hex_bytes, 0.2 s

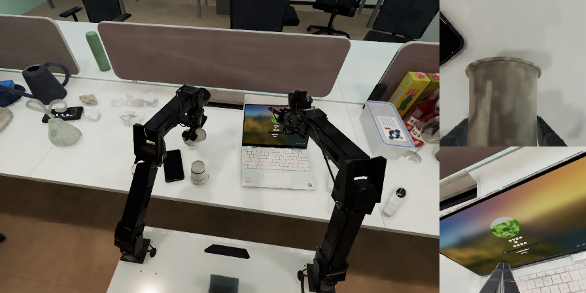R 255 618 679, -2 67 74, 88 37 -31, 0. L -104 718 690, -5 99 16, 37 -14 92, 59. Camera 810, 0 76 65, 100 0 0

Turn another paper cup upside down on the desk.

800800800800800800FFF7E77FD7F681263477157D
